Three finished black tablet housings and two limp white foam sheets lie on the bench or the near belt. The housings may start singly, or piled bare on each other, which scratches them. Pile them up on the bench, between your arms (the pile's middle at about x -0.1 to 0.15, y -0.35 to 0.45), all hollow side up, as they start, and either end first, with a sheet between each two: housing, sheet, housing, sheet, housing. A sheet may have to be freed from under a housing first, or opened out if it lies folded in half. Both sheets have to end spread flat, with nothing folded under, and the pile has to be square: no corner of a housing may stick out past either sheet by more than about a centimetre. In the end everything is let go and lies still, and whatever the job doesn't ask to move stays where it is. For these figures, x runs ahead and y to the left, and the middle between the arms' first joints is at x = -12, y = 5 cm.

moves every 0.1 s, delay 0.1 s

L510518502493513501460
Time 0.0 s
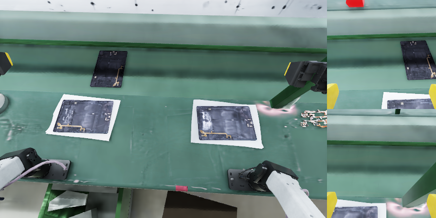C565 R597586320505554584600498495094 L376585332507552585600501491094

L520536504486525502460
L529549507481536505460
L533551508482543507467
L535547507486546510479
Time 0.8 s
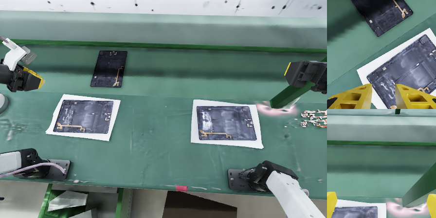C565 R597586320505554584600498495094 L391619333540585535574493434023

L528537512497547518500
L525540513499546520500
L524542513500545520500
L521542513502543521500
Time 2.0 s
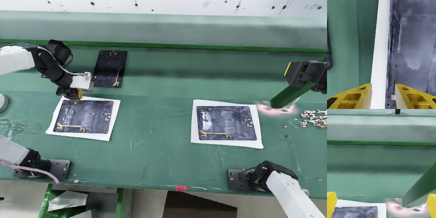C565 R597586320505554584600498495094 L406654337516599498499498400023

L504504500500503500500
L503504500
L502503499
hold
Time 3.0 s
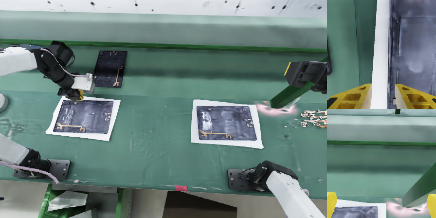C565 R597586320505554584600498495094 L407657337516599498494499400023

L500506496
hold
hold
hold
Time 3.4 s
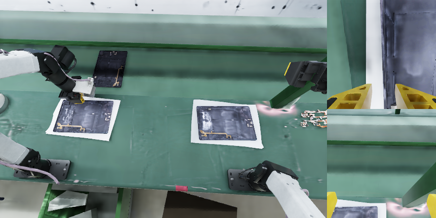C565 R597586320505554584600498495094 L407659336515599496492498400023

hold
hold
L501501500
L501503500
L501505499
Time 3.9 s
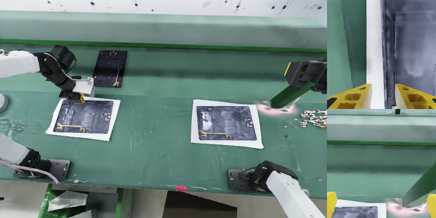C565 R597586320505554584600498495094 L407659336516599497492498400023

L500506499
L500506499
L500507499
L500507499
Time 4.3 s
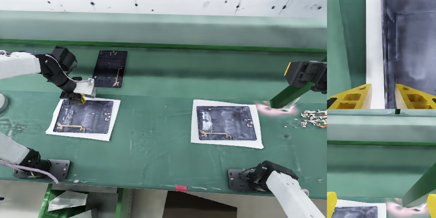C565 R597586320505554584600498495094 L407660336516599497492499400023

L500507498
L500507498
L500507499
L500507499
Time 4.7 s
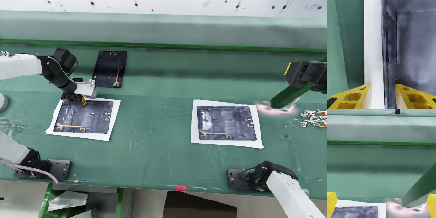C565 R597586320505554584600498495094 L407662336516599497492499400023

L500507499
L500507498
L500500500500500500500
hold
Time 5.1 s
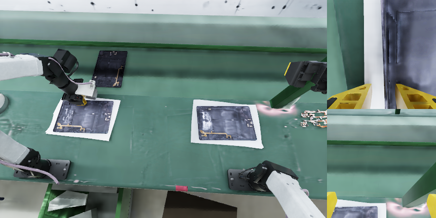C565 R597586320505554584600498495094 L407663336516599498492499400023

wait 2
L500499500500500500478
L500499500500500500478
L500499505502500500493
L499500502
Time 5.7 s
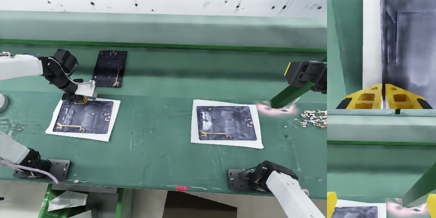C565 R597586320505554584600498495094 L407663335517599497492498400002

L499500502
L499500502
L499500502
L499500502
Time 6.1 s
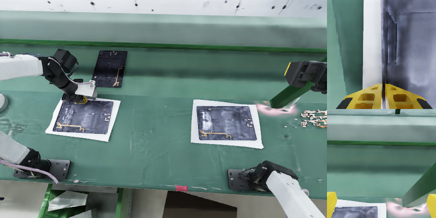C565 R597586320505554584600498495094 L407663335517599497492498400002

hold
hold
hold
L500482501
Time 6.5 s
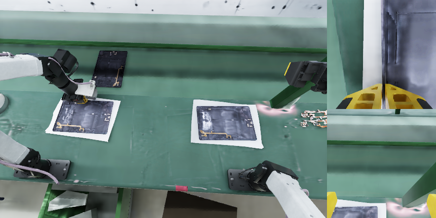C565 R597586320505554584600498495094 L407663335517599497492498400002

L500465501
L512453502
L526445506506499499499
L552456503507499498499
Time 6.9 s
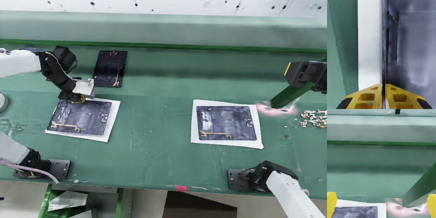C565 R597586320505554584600498495094 L408657334514599492489494401002

L569471497505497498499
L578484491502495498499
L579490490501493499499
L578495489499491500499
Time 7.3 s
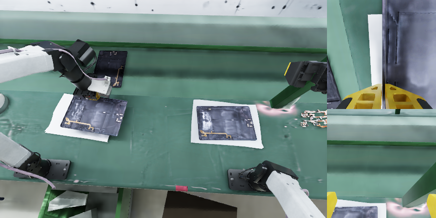C565 R597586320505554584600498495094 L430650332515599497482499402002

L579495491500491500499
L580493491500491499499
L579493490500491499499
L578494489499491499499
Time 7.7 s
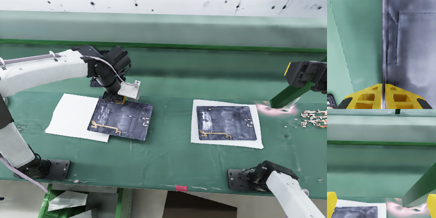C565 R597586320505554584600498495094 L458651328515599497481500402002

L578494489499491500499
L555509493500492500499
L533522496500492499499
L510523499500493500499
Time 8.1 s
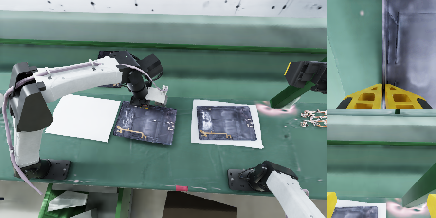C565 R597586320505554584600498495094 L481654324514599497482499402002

L502518501499493500499
L496510498498494501499
L496506497498495502499
L496503497498496502499
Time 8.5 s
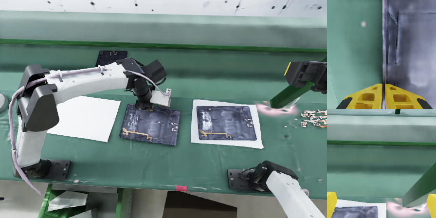C565 R597586320505554584600498495094 L483660324516599498484501401002

L496501497498496501499
L497501498498496501499
L497501497498496501499
L498500497498496501499
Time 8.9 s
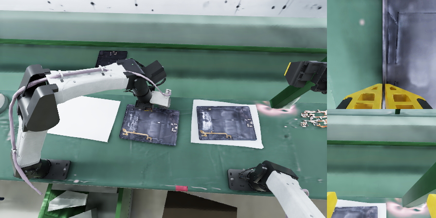C565 R597586320505554584600498495094 L483660324515599498485501401002

L498500498499497501499
L498500498
L498500499
L498499499
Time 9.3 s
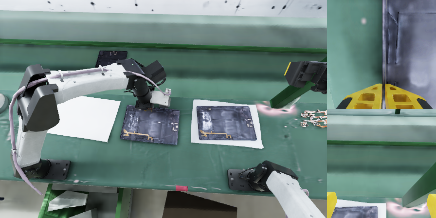C565 R597586320505554584600498495094 L482661324515599498489500401002

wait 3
L500498500
L500498500
L500498500
L501497501
L501497501
L501497501
L502497501
L501497501
L501497501
L501497501
L501497501
L499501499
L497506498
L496505498
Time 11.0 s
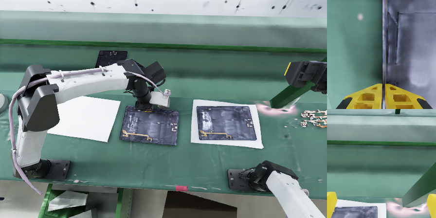C565 R597586320505554584600498495094 L482662324514599497489499401002

L498501499
L498500499500500500520
L498500499500501500520
L499500499500501500513
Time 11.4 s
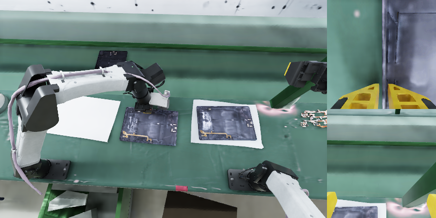C565 R597586320505554584600498495094 L481663323514599498489499401020

hold
hold
hold
L500482500
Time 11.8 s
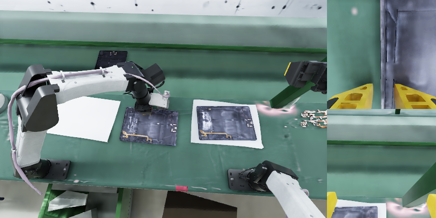C565 R597586320505554584600498495094 L481663323514599497489499401021

L500467500
L496460501501492498506
L497458505504484495506
L484469502503470496500
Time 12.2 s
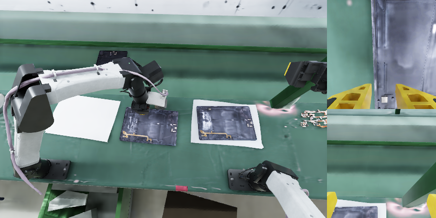C565 R597586320505554584600498495094 L479656322512599496491498400025

L468486498500458500500
L459501498498450502500
L457505500498445503500
L456504500499443503500
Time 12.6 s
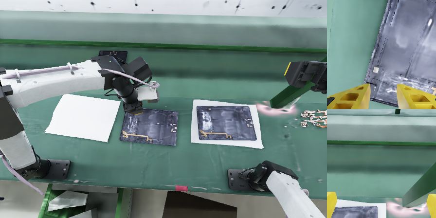C565 R597586320505554584600498495094 L468650318514599503532498405026

L458501501500443502500
L458500501500442501500
L458500502500442501500
L459503502500442501500
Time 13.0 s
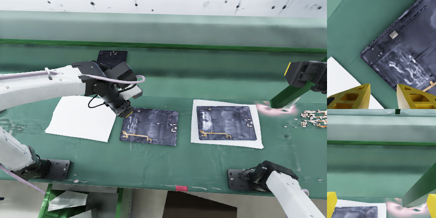C565 R597586320505554584600498495094 L454649316509599508576498435026

L462506502501442501500
L471519503501456501500
L479531504501470501500
L486526504500482502500
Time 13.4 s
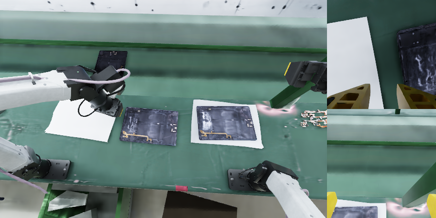C565 R597586320505554584600498495094 L445653316506599512597497474026

L489516503500489504500
L494508505500493503500
L495507505501495503500
L495507505500496503500
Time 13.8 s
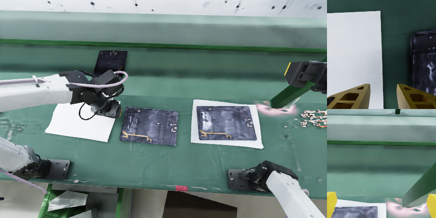C565 R597586320505554584600498495094 L444655315505599512598497480026

L495507505500497503500
L496507504500498503500
L497507502500499503500
L499505501
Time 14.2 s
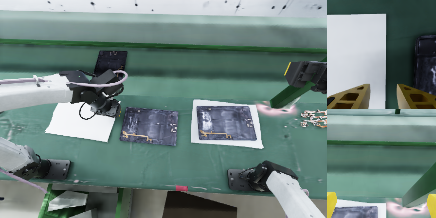C565 R597586320505554584600498495094 L443656316503599512598499483026

L500502501
hold
hold
hold
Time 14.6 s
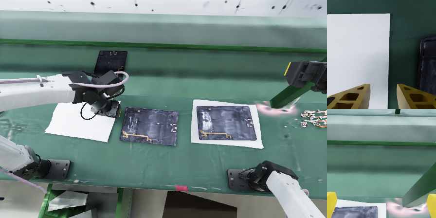C565 R597586320505554584600498495094 L442657316501599512599501483026

hold
L501506500
L501513500
L498519498499499501500
L494523495498499502500
L494516495
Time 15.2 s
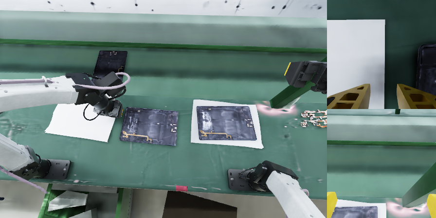C565 R597586320505554584600498495094 L444661317503599513599499483026

L494508495
L496503496
L497502497
L497503497
L497503497
L497502498
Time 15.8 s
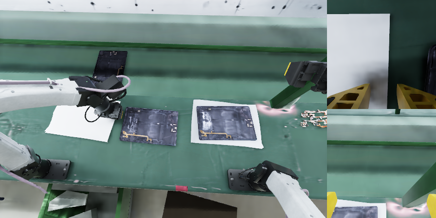C565 R597586320505554584600498495094 L443663317502599513599500484026

L498501498
hold
hold
L499500499500500500474
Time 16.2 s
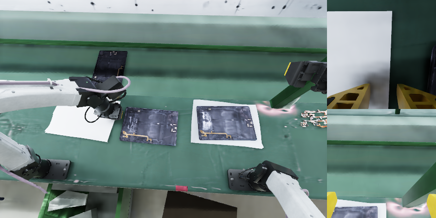C565 R597586320505554584600498495094 L443663316502599513599500484026

L499500499500500500474
L499500499499500501491
L499500499499500501493
L500500500500500501493
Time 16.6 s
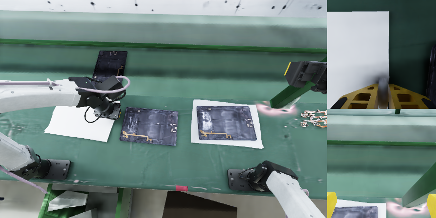C565 R597586320505554584600498495094 L443663316502599513599500484008

L500500500500500500493
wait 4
L504481500
L507461499499500501493
L525441500502499502493
L545427505507498500493
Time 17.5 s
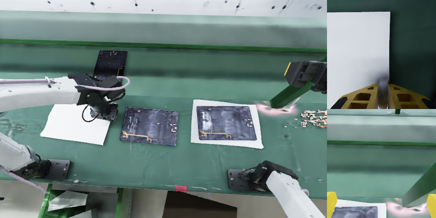C565 R597586320505554584600498495094 L439659313494600506599507485008

L558426503508498498493
L558436499507496499493
L561446498504495489493
L567451498502496477493
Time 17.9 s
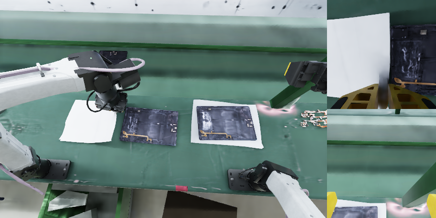C565 R597586320505554584600498495094 L455636313491599510598510485008

L570455495499497469493
L573459489496499466493
L574481485494501472493
L572500482493502479493
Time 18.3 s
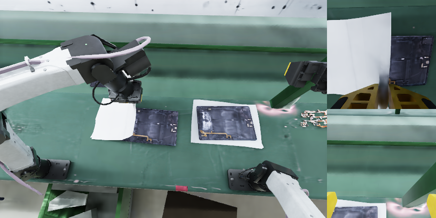C565 R597586320505554584600498495094 L478622314522596514597479489008

L564521482494502487493
L558532483495501491493
L555533485496501492493
L555532487497501492493
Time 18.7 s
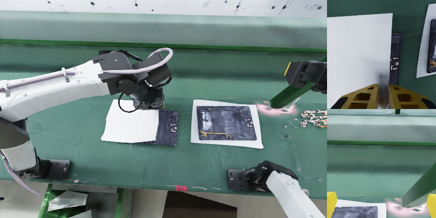C565 R597586320505554584600498495094 L496635311530595510595471490008

L554532488498501492493
L553534487498501492493
L543530488498501493493
L534526489498501493493
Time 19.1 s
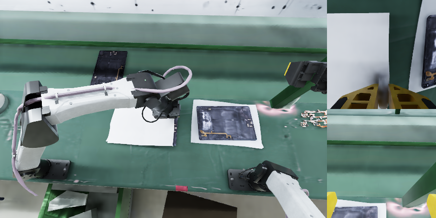C565 R597586320505554584600498495094 L509651309534594510594467490008

L527521491499501493493
L523520492499502493493
L515516490498502497493
L507514488497503500493
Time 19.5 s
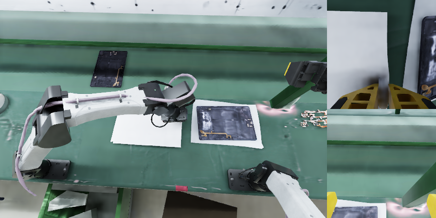C565 R597586320505554584600498495094 L516657309539591511592462491008

L505507488497503499493
L506501489498503498493
L506500489498503498493
L507499489498503498493
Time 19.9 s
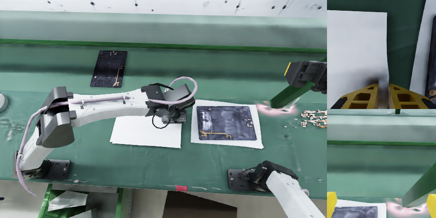C565 R597586320505554584600498495094 L515659309538592511592463492008

L506499490498502498493
L504499493
L502500497
hold
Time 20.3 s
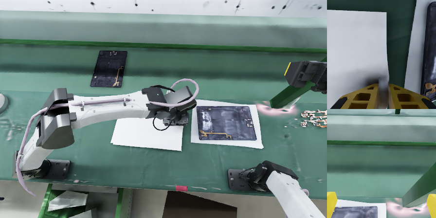C565 R597586320505554584600498495094 L517659306540591508592461490008

hold
hold
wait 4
R490518502493487500460 L500499501500500500514
R480536504486474499460 L500499501500500500514
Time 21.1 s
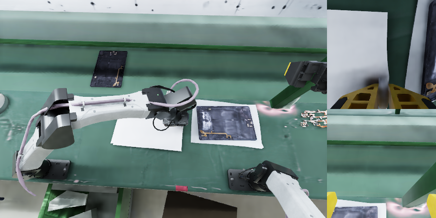C565 R597586320504554584600498496083 L517659306540591508592461491009

R470549506481462498460 L500499501500500500510
R466551507482456496467
R465547506485453493479 L500484501
R464543506488452491495 L500468501
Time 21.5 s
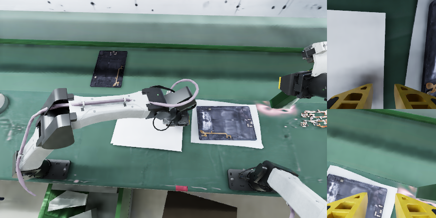C565 R590605322480574564596503527025 L517659306539592508592462491021

R463541507490450488500 L494459513502500500505
R465541507491451487500 L491454527505499498505
R468542507492452485500 L473465544508499500500
R471545506493453483500 L460468561510497501500
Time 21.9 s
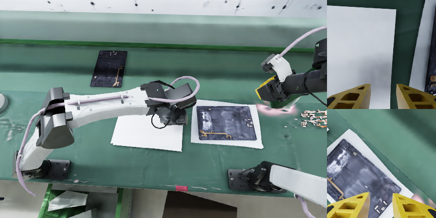C565 R578622323463586533573505568022 L512656307533594506594468491025

R474546506494453480500 L448471570512497503500
R475547505495453479500 L444477570513498505500
R479548506497455478500 L443483566513500507500
R482548508500457478500 L444485565513500508500
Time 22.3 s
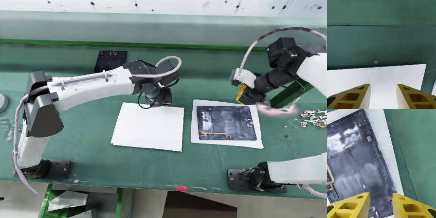C565 R567640324469595505533505594022 L497653327527595513596473495025

R490545507502470485500 L443484565514501508500
R496542504501483491500 L442483566514501508500
R501529497499492495500 L441482566514501509500
R500518491497495497500 L442482566514501509500
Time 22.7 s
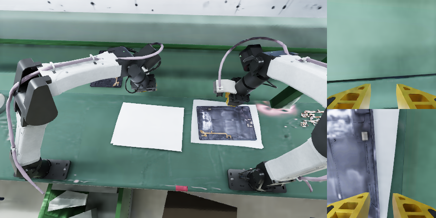C565 R564654327483599501506500600022 L477654349517596522598483496025

R498509493498496499500 L442483565514502510500
R497506494498497499500 L442484566514502510500
R497506494498497499500 L443486567514502511500
R497506494498497500500 L444489569514502511500
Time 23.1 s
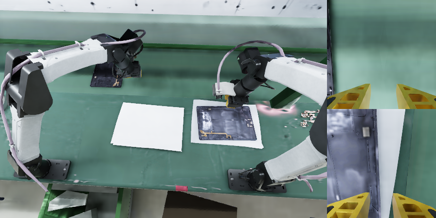C565 R564655327484599500504501600022 L461653365510595530600491496025

R498506495 L458507554511502510500
R499504497 L471526535507502508500
R499502498 L484523517503503507500
L490515504500503506500
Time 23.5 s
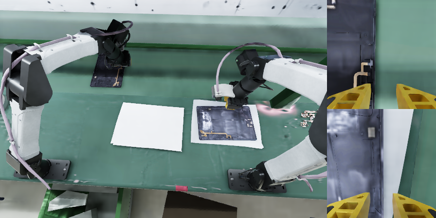C565 R564656326484599498502502600022 L449655382505591540600496496025

L492507502500502505500
L493504502501501504500
L493504502501500504500
L493504502500500504500
